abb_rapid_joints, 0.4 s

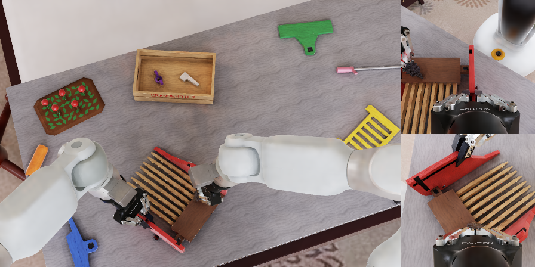R joints 48 59 -104 97 64 -23 -32, 444 -43 121, -2 35 -94, 100 7 1, 0. L joints -46 -58 96 -84 -40 -17 68, 401 78 152, -39 -32 -86, -63 77 0, 10. Camera 164 15 1458, 32 -8 -95, -25 -97 0
T_ROB_R: MoveAbsJ [47.5,58.9,-104.2,97.2,63.7,-22.8,-31.8], vmax, fine, tool0;
T_ROB_R: g_MoveTo 0.0;
T_ROB_L: MoveAbsJ [-46.4,-58.1,95.7,-84.5,-39.8,-16.9,67.9], vmax, fine, tool0;
T_ROB_L: g_MoveTo 10.0;

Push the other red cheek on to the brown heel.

T_ROB_R: MoveAbsJ [47.4,59.0,-104.4,97.1,63.7,-23.0,-32.0], vmax, fine, tool0;
T_ROB_R: g_MoveTo 0.1;
T_ROB_L: MoveAbsJ [-46.1,-59.3,95.5,-83.2,-40.2,-16.9,67.9], vmax, fine, tool0;
T_ROB_L: g_MoveTo 0.0;
